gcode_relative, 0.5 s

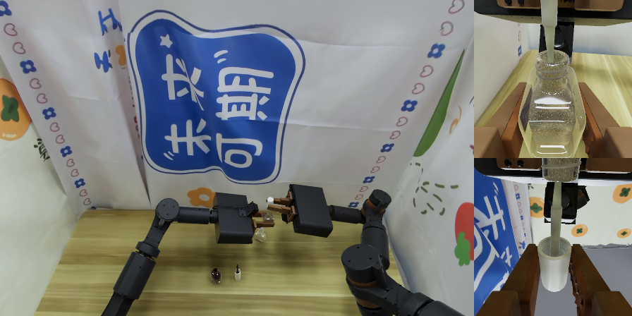R 562 -88 217, -2 96 26, -100 -2 -1, 15. L 560 -82 151, 11 -96 -26, -99 -12 0, 23. Camera 12 -12 887, 74 2 -68, 0 -100 -2

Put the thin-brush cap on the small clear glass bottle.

T1 G91 G1 X0.0 Y0.5 Z-7.3 A0.0 B0.0 C0.0 S0.0
T2 G91 G1 X0.0 Y-0.6 Z-0.3 A0.0 B0.0 C0.0 S0.0
